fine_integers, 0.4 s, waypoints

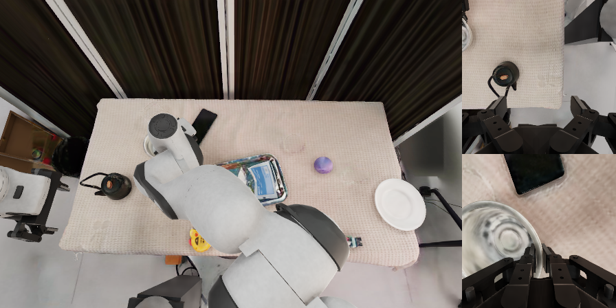R 535 272 49, 15 17 -97, -64 -73 -23, 8. L 279 436 318, 0 0 -100, -100 -2 0, 85. Camera 217 30 897, 37 3 -93, 8 -100 0
53451,27233,4867,-27348,10305,-1140,755,27855,43582,31768,22382,-21970,19,8491

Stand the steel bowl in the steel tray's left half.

49676,19700,10673,-27448,10346,-1090,5,27861,43586,31771,22384,-21972,20,8491
